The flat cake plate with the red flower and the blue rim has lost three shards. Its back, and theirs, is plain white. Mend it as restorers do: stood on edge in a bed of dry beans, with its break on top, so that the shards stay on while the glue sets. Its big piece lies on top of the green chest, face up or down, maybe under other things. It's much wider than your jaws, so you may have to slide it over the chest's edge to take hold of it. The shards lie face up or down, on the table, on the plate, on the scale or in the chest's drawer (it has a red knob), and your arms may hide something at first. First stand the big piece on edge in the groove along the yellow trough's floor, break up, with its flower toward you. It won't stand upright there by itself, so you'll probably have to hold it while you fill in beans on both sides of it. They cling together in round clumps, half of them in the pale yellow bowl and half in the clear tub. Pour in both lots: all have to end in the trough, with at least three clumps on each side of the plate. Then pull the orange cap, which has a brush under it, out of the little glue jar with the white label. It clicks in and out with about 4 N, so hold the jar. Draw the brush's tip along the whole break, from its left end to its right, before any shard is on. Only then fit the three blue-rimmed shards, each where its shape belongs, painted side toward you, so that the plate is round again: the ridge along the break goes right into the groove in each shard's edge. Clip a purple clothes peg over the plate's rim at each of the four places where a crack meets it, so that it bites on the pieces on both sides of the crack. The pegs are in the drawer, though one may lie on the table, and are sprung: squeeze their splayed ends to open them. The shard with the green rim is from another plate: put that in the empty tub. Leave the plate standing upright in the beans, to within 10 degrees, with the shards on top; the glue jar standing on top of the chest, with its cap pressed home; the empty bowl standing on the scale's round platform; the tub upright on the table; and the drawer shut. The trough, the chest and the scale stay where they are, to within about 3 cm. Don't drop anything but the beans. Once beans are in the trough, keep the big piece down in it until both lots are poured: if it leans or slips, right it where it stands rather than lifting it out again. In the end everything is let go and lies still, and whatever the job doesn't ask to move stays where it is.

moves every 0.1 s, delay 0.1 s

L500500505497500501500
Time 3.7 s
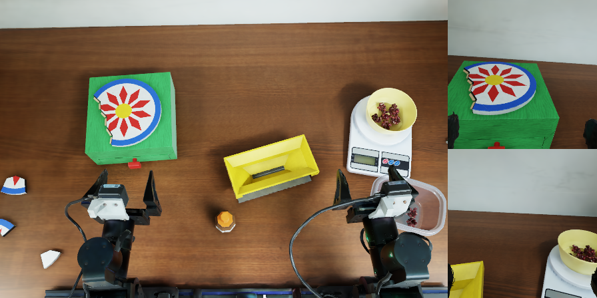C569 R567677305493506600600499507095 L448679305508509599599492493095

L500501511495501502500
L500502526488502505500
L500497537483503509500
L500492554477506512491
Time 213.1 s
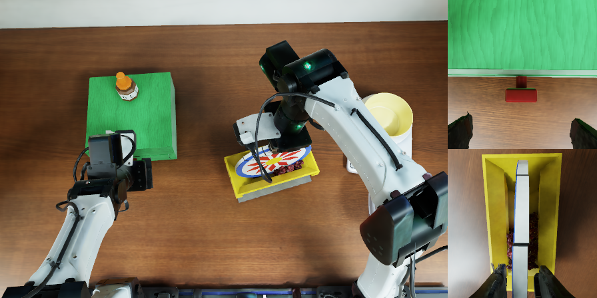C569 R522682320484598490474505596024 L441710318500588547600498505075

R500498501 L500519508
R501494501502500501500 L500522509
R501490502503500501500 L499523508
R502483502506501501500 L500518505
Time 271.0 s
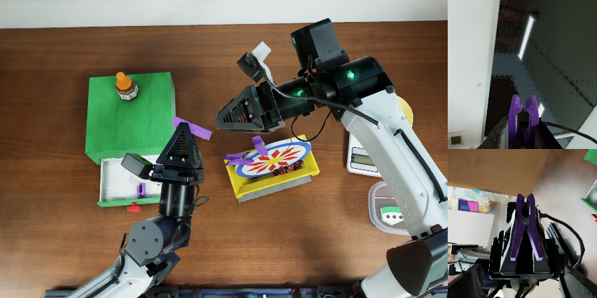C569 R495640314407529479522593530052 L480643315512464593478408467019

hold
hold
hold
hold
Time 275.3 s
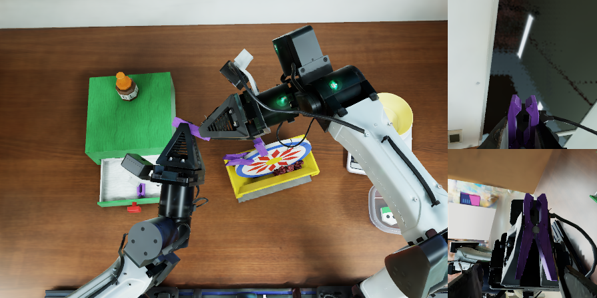C569 R489641310407528474520593531052 L480643315512464593478408467019

R498508506
R498506505
R499504504
R499500502
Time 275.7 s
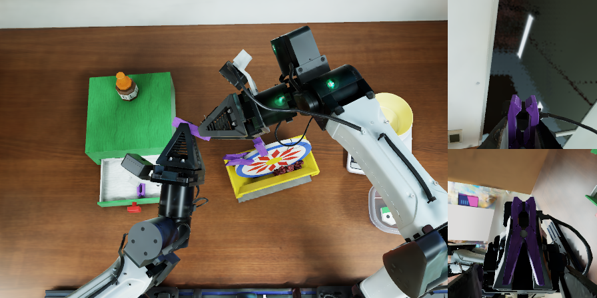C569 R489643312408529475522593530052 L480643315512464593478408467019

R500498501
R500497500
hold
hold
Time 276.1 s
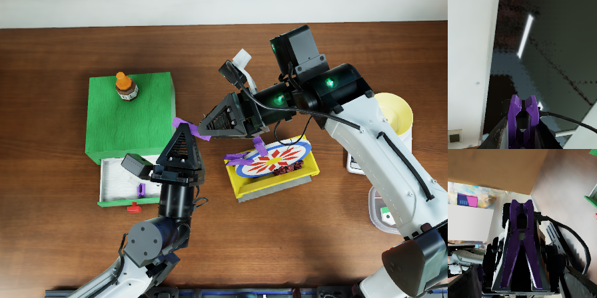C569 R489643312408530475522593530052 L480643315512464593478408467019

hold
hold
R500500500500500500470
R500500500500500500470
R500500500500500500487
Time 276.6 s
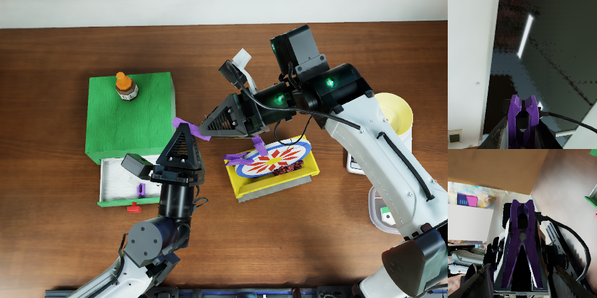C569 R489643312408530475522593531031 L480643315512464593478408467019

hold
hold
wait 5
L500500500500500500525
L500500500500500500525
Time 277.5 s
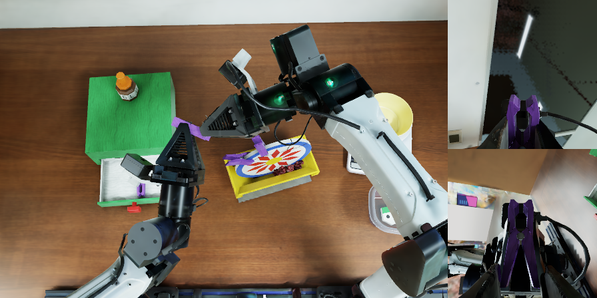C569 R489643312408530475522593531025 L480643315512464592478408467024

L500500500500500501513
hold
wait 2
L500503495497499501500
L499505489494499501500
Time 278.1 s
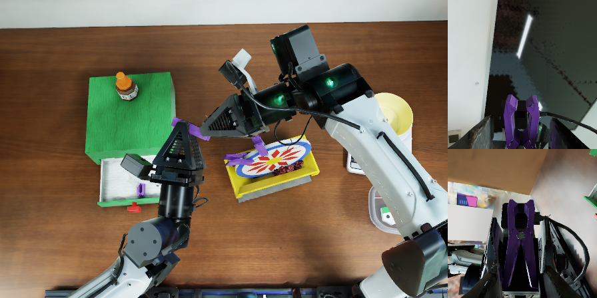C569 R489643312408530475522593531024 L480643315512464593478408467043

R500499500500500501485 L495508477493497501500
R500500500500500501485 L491510468493496501500
R500500500500500500493 L484522477492492517500
L476531490491488532500
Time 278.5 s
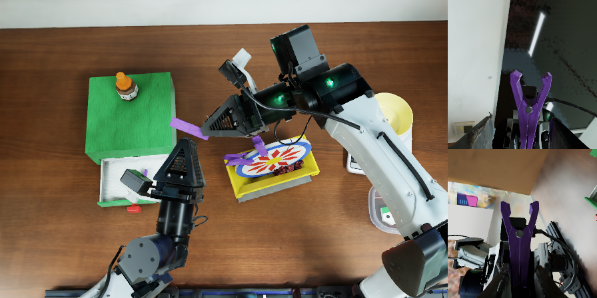C569 R489643312408530475521593531012 L480646307515473595483404475043

R509501502506501498500 L474535499489488542500
R517501504513502496500 L475533502488491546500
R536502512529502491500 L475530502487494545500
R554502519543502487500 L479523502487498543500
